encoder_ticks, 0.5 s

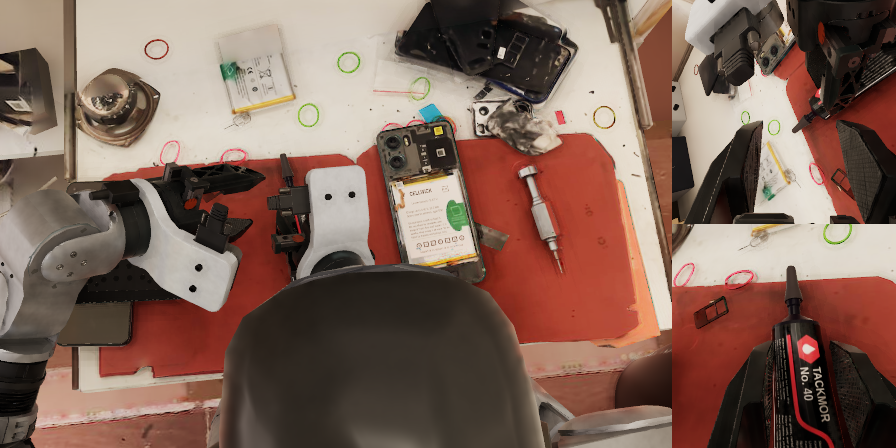R joints -12 -1 40 -26 53 41 -63, 249 34 26, 74 25 -63, 9 -96 -27, 31. L joints -15 48 -1 -25 9 -17 -71, 235 74 101, 27 -73 -62, -61 36 -70, 41. Camera 44 20 731, 26 -3 -97, -10 -100 0
1910,2035,2505,1750,2646,2510,1333,31,1876,2598,2032,1761,2156,1852,1238,41

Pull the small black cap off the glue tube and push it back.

1888,1999,2461,1661,2727,2590,1311,0,1876,2598,2032,1761,2156,1852,1238,40
